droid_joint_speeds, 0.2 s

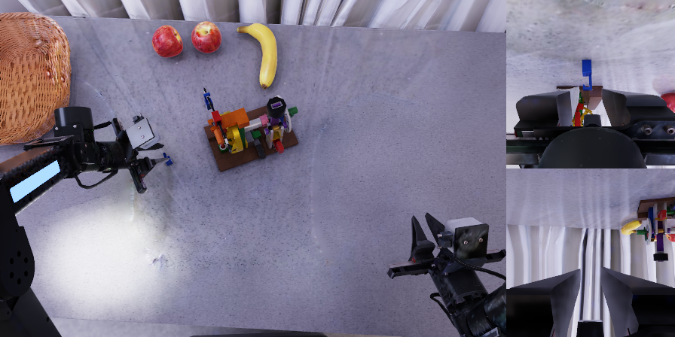R joints -26 34 12 -5 -28 -15, 259 -287 190, 91 9 -41, -10 99 0, 21. L joints 7 129 75 -18 44 67, 452 190 54, 31 -65 -69, 92 40 4, 32. Camera 156 -5 766, 34 -1 -94, -3 -100 0

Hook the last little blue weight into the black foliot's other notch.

[0.00, 0.00, 0.00, 0.00, 0.00, 0.00, 0.76, 0.01, 0.01, 0.00, 0.00, 0.02, -0.03, 0.74]
